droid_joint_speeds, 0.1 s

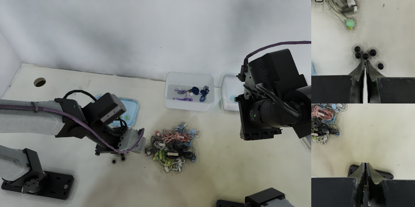R joints 27 57 65 -74 5 11, 162 -235 201, 39 11 -91, 26 -97 0, 4. L joints -51 77 32 -21 20 38, 128 97 18, -2 -50 -87, -100 4 0, 2. Camera -107 -58 715, 53 8 -85, 16 -99 0

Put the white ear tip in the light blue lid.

[0.00, 0.00, 0.00, 0.00, 0.00, 0.00, 1.00, -0.01, -0.20, 0.19, -0.40, 0.00, -0.01, 1.00]
